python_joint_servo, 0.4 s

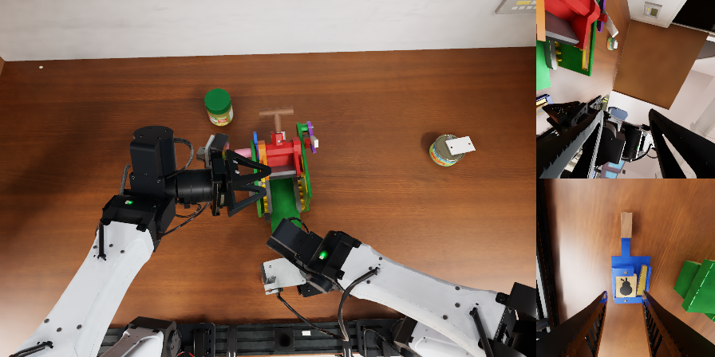R joints 55 85 45 -45 -2 -47, 138 -43 42, 3 10 -100, 98 20 5, 44. L joints -10 75 46 -9 69 -70, 270 40 246, 12 -97 -21, 29 -17 94, 56. Camera 67 31 785, 36 0 -93, -2 -100 -1
right.servo_j([0.963, 1.483, 0.787, -0.781, -0.029, -0.822])
right.gripper.move(0.044)
left.servo_j([-0.183, 1.302, 0.811, -0.155, 1.199, -1.223])
left.gripper.move(0.056)

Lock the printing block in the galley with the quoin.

right.servo_j([0.958, 1.398, 0.797, -0.818, -0.029, -0.827])
right.gripper.move(0.046)
left.servo_j([-0.099, 1.494, 1.078, -0.702, 1.180, -0.462])
